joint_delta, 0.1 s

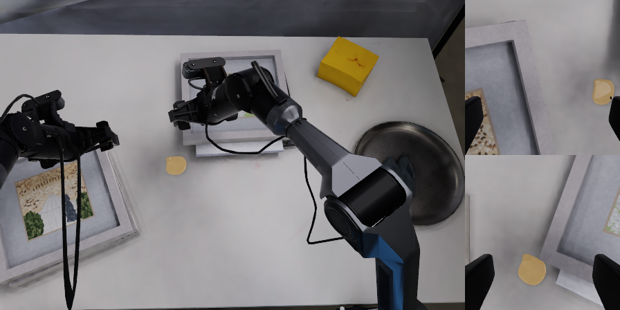R joints 40 124 -105 16 50 9, 426 28 134, 27 42 -87, 35 -88 -32, 80. L joints -3 93 -61 -23 44 5, 364 241 132, 35 -26 -90, 12 -94 31, 100. Camera 1 3 860, 42 -6 -91, -5 -100 4

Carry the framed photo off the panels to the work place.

R450499516522503461499 L439561428525479444500
